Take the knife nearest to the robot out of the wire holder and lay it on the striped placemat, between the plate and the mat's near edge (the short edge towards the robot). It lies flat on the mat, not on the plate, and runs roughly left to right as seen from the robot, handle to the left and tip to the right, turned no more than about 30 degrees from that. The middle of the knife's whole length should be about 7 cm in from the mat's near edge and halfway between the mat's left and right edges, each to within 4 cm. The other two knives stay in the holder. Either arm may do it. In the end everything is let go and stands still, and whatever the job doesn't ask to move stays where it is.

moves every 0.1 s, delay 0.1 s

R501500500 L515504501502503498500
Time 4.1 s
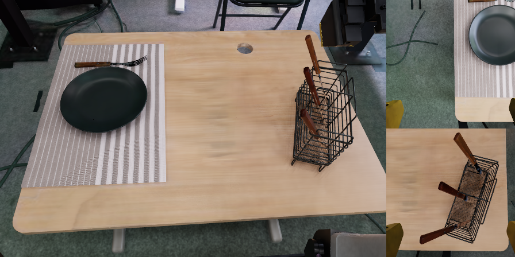C557 R568564329496588547600501507094 L415563319496589546600500508094

R502500499 L530507502504507496500
R503500499 L542508503506509495500
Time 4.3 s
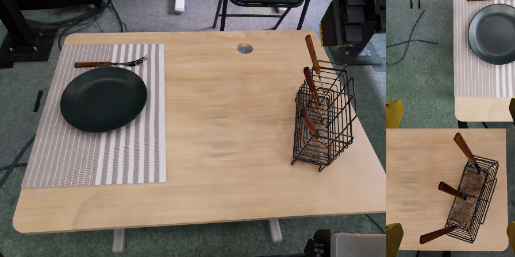C557 R568564329496588547600501507094 L417565319498589545600499506094

R503500499 L531500504507506495500
R503500499500501500500 L530497507509505494500
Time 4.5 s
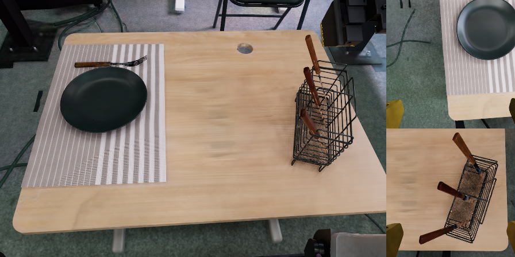C557 R568564329496588547600501507094 L426568318503589545600497498094

R502500498 L534500509510506493500
R503500498 L543504508510508492500
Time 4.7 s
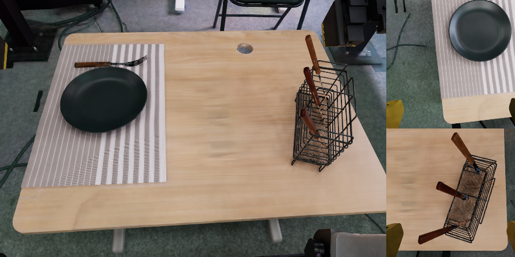C557 R569564329496588547600501506094 L428568318505588547600496497094

R503500498 L533500507509506494500
R503500498 L532497509510505493500
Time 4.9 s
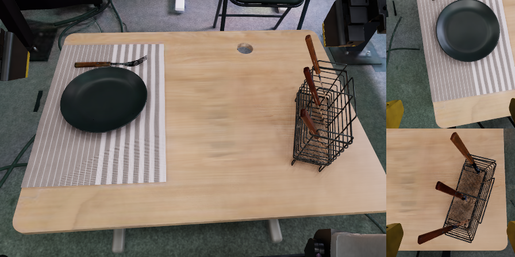C557 R569564329497588547600501506094 L436571318512587549599493490094

R502500498 L535498510511506492500
R503500497 L544502509511509491500
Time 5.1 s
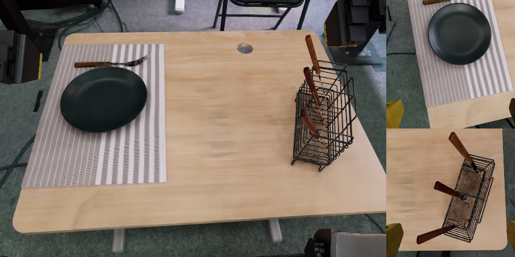C557 R570564329497588547600501505094 L440572319515585551599491487094

R502499498 L533498509509506493500
R501499497500500500500 L533495510510506492500
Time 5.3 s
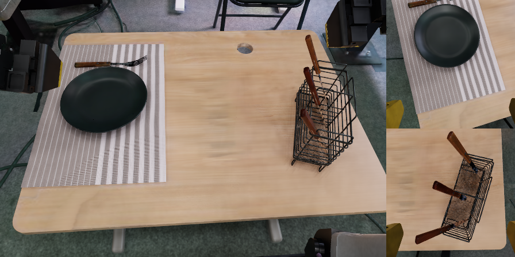C557 R571564329498589546600500505094 L447574319520583551597488480094

R501499497 L536496511511507491500
R502499497 L545501509511510490500
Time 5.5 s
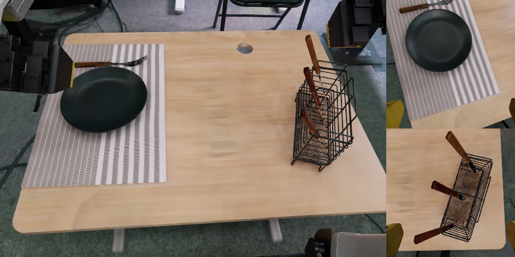C557 R571564329498589546600500505094 L451575320524581553596487477094

R501499497 L533497508509507491500
R501499497 L534494510511507491494
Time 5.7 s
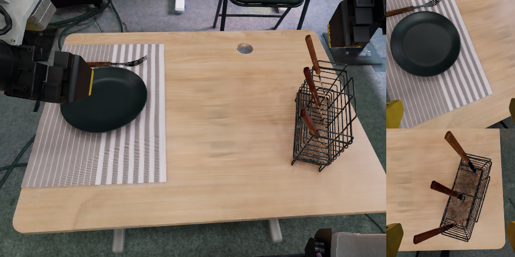C557 R571564329498589546600500504094 L458578319530579553594484471094

R501499497500500501500 L538493510512508490494
R502499496 L546498508512511489500
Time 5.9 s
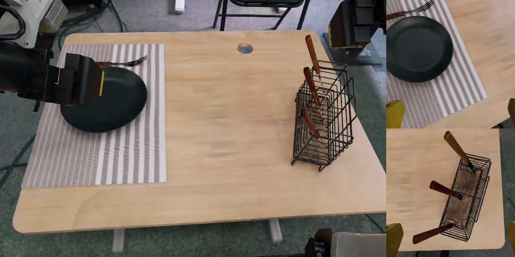C557 R572564329498589546600500504094 L462578320534577555593482467089

R502499496 L549498508512512488494
R501499496 L549496510513512487494
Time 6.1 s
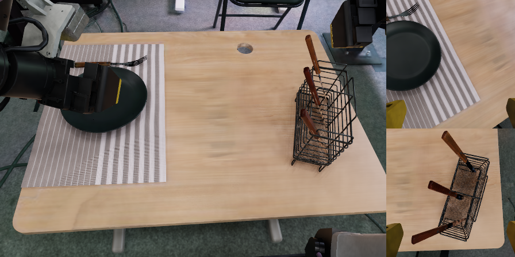C557 R572564328499589546600500503094 L469581320540574554590480460086

R501499495500500501500 L548493510514512487500
R501499495 L550493511514513486495
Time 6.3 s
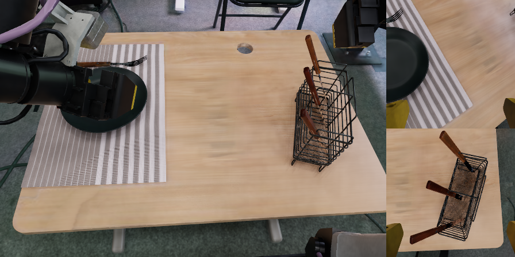C557 R573564328499589546600500503094 L476582320547570554586478454084

R501499495 L551495511514514486495
R500499495 L547494510512513487500
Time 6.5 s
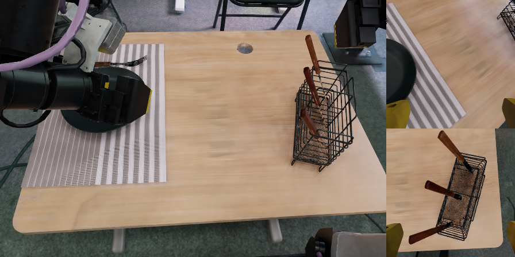C557 R574564328499589546600500502094 L483584321553565554582477447080

R500499495 L548493509513514486495
R500499495500499502500 L550491508514515485495
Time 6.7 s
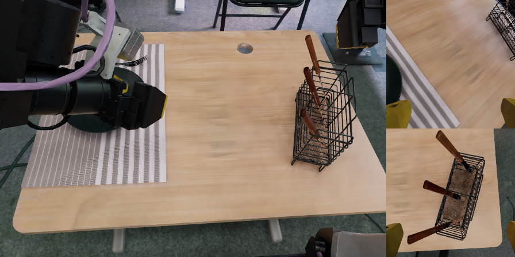C557 R574564328500589546600500502094 L487586321558563552578476443079

R500499494 L544491506513514486500
R500499494500500501500 L545492505514516485494
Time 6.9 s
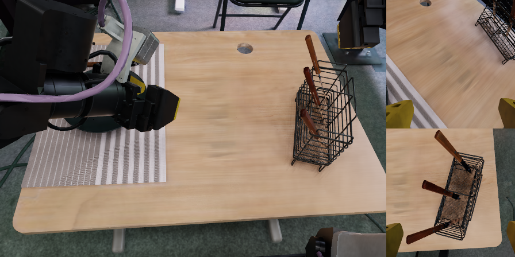C557 R575564328500588547600500501094 L495588321566557549572474435075

R500499494 L547490505515517484494
R499498494 L540488504514515486500
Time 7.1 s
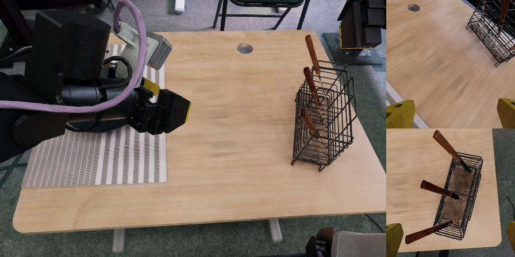C557 R575564328500589546600500501094 L501590322572551547566472430070

R500498494 L543488503515517486495
R501498493500500501500 L545487502517519485495
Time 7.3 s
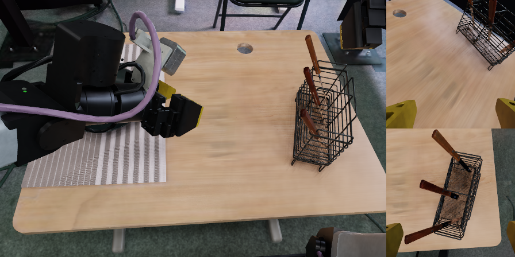C557 R576564328500589546600500500094 L505591322576548544561472426069

R502498493 L549490500518521483492
R502498493 L549493498518523483494
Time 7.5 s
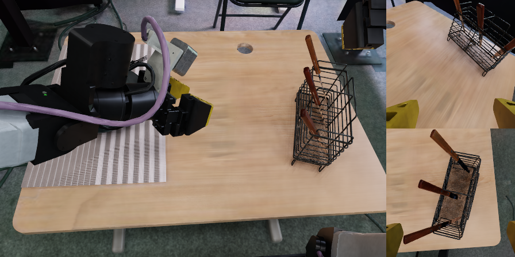C557 R576564328501589546600500500094 L511592323581542541554472420065

R501498493500500502500 L546490496519523482492
R500498492 L545485496520524481495
